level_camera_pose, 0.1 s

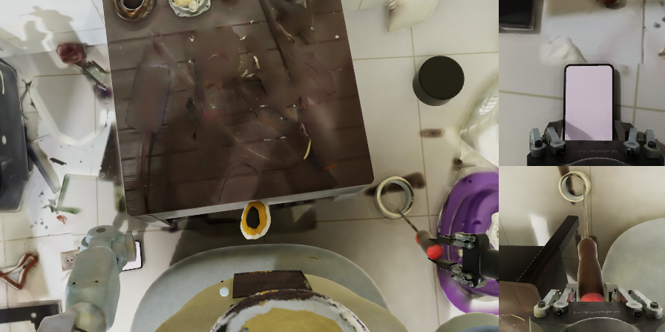R 336 1273 40, -51 83 21, 0 25 -97, 33. L -334 1656 28, -17 98 -3, -17 0 99, 69. Camera 1674, 0 99 15, 100 0 0
R584818260449583521500525403033 L417914257483598497483500599069

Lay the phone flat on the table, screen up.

R583811260449582527499531405000 L416908257482598497483500599027
